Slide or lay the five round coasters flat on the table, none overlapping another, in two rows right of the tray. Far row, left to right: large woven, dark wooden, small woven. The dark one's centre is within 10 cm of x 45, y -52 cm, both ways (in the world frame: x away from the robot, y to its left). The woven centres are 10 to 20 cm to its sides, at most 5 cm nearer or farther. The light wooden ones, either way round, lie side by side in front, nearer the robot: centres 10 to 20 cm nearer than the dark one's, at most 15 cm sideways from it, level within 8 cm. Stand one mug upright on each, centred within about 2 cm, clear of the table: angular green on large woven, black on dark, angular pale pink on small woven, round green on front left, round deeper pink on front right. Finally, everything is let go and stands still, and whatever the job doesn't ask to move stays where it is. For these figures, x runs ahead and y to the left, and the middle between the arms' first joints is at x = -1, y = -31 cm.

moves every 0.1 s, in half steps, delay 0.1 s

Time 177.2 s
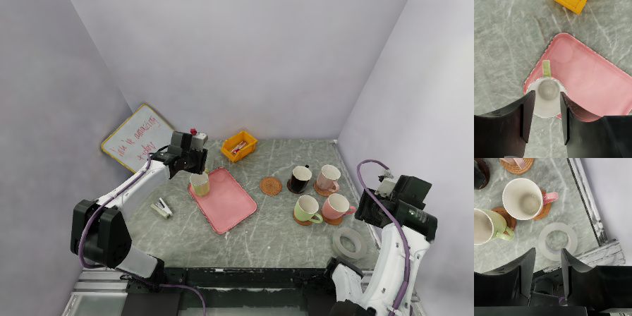C548 R605657321525579556591500459038 L457661381525570567594500466036

L438496514508490497500
L453490511509492498500
L475494506509498498500
L487500502509500498500
L493504500506500498500
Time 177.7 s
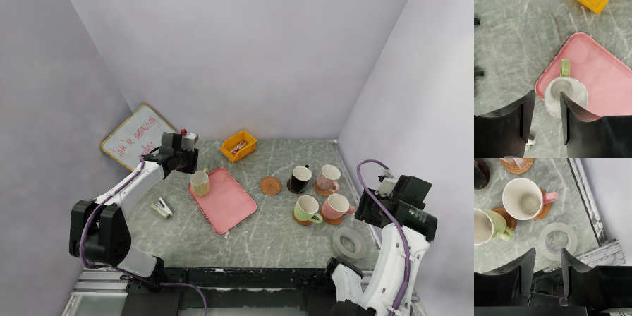C548 R605657321525579556591500459037 L448664383521569569596500471036

L490504500506500498500
L490500503507500500500
L490504503507500500500
L490506503506500498500
L490502503506498498500
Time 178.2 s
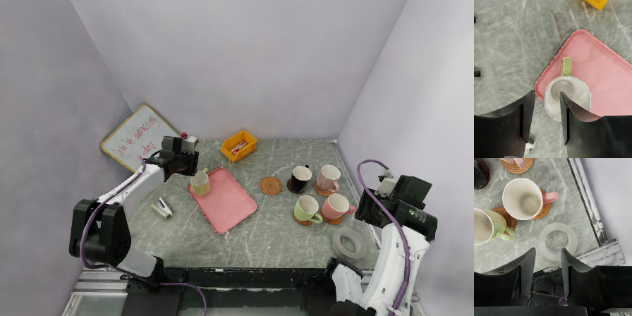C548 R605657321525579556591500459037 L448668383522569569595500470036

L491496504506498498500
L492492503
L494492502
L493494500
L492494499
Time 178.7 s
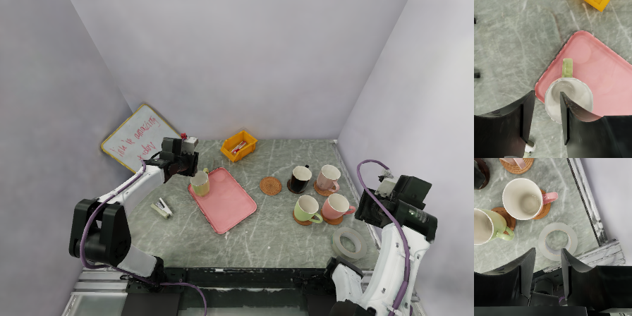C548 R605657321525579556591500459037 L447668383522568570596500470036

L493494498
L493494498
L493494498
L492494499
L492494499
L493492498
L494492499
L494490499
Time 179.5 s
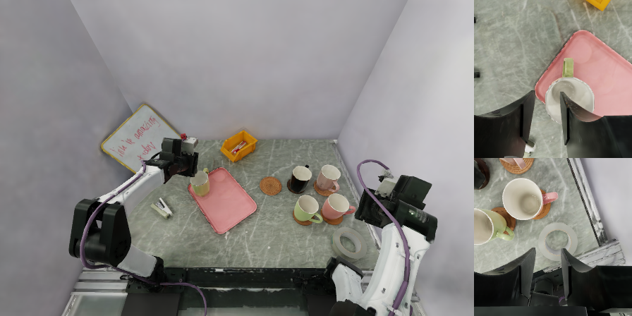C548 R605657321525579556591500459037 L447669383522568570596500471036

L494490499
L494516502506500498500
L494540505509500498500
L494562505509500498500
L495566506509500498500
L498538517509500498500
L496516518509500498500
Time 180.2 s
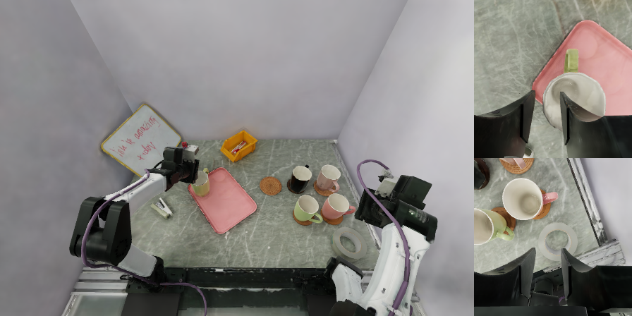C548 R605657321525579556591501459037 L447679381522568570596500471036

L498496517509500498463
L497490512507500500463
L498496507504500499475
L494498505503498500492
L494498505503498500492
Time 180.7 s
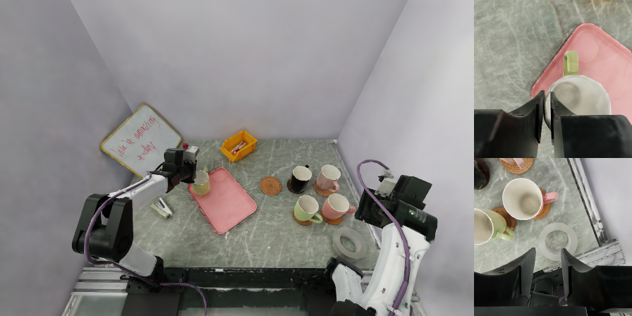C548 R605657321525579556591501459037 L447680383523566572595500470009

L495500504501498502492
L494472505
L494448505
L506404505503502500492
L522362509503504500492
L552360519509508498492
L575374523515512496492
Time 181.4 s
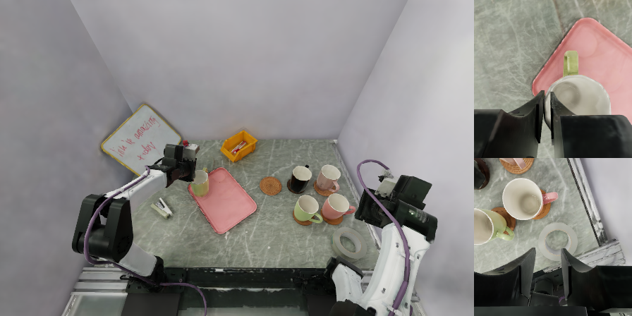C548 R605657321525579556591501459037 L448675382522570567595499469009

L592412516515514496492
L568448507508508497492
L565462513505506496492
L568460524506504495492
L586454531511506494492
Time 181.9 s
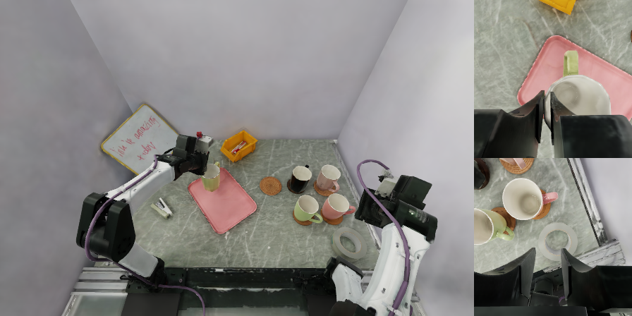C548 R605657321525579556591501459037 L462667383530570565591501458009

L577448529512504493492
L580446527513504490492
L577446529513502490492
L588448531513502490492
L576450528513502490492
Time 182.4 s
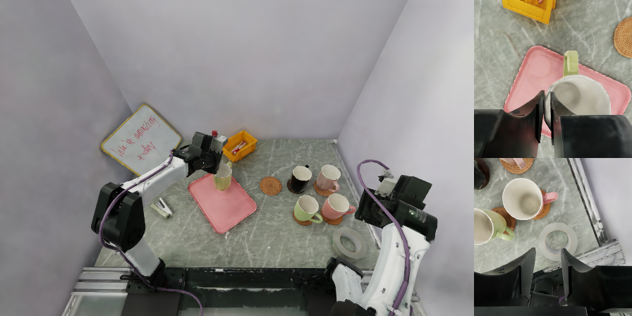C548 R605657321525579556591501459037 L477667384535570562587501451009

L579450525511502492492
L580448527511500492492
L591444531513502490492
L579444528513500490492
L580448523512500489492
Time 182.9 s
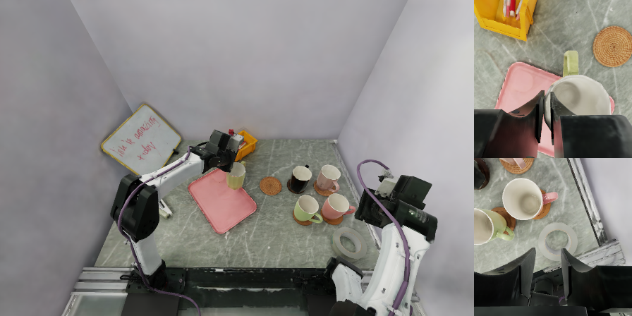C548 R605657321525579556591501459037 L492667386539570560583501444009

L580448523510498490492
L592448526510500490492
L578448524512498489492
L580448520510498490492
L578448521510498490492
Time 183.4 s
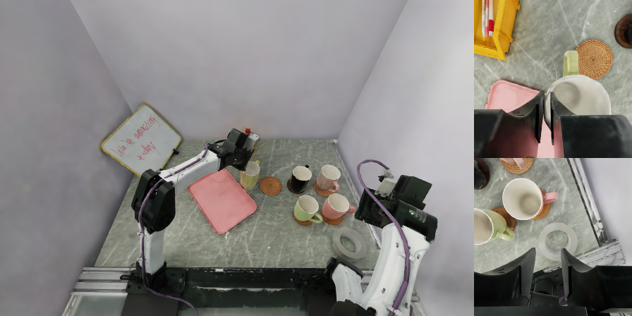C548 R605657321525579556591501459037 L507667387542570558580501440009

L592444529510498490492
L578446524510498487492
L577454519509496488492
L576458515507496490492
L588458521508496491492
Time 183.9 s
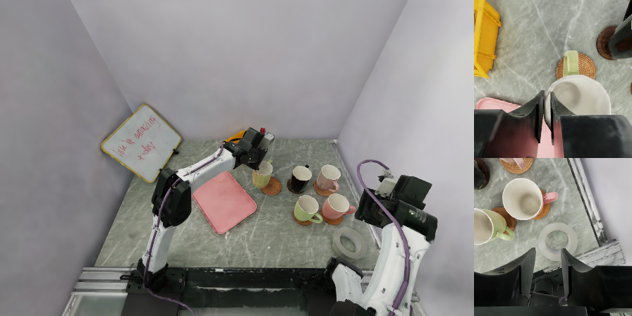C548 R605657321525579556591501459037 L522668389545570556577501437009

L570456520509496488492
L550470513507494490492
L527482510506492491492
L515482516508492491492
L511482524510490490492
